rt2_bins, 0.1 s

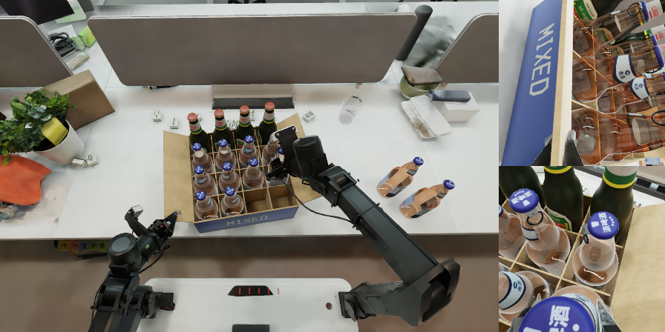R 391 -90 226, 65 36 -67, 48 -88 0, 41. L 234 226 154, 84 -40 -37, 9 -56 82, 4. Camera -8 2 896, 48 0 -87, 0 -100 0

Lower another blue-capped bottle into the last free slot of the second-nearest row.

0 128 128 124 128 127 128 255 128 128 128 128 128 128 255
